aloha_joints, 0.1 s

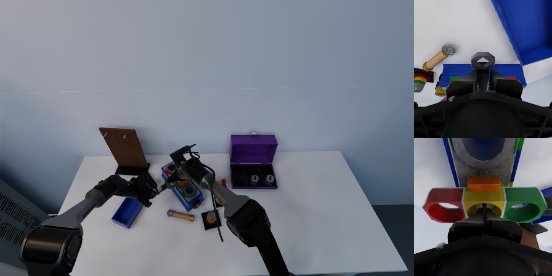R joints 38 130 -112 -1 46 4, 449 54 113, 41 29 -86, -57 82 0, 0. L joints -6 99 -58 -39 39 75, 363 168 102, 30 -40 -87, 81 59 0, 18. Camera -60 -53 916, 67 -2 -74, -3 -100 0
[-0.105, 1.724, -1.017, -0.687, 0.673, 1.302, 0.18, 0.669, 2.268, -1.949, -0.021, 0.811, 0.078, 0.00]

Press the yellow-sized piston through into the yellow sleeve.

[-0.105, 1.724, -1.017, -0.687, 0.673, 1.302, 0.00, 0.674, 2.229, -1.962, -0.029, 0.811, 0.086, 0.00]
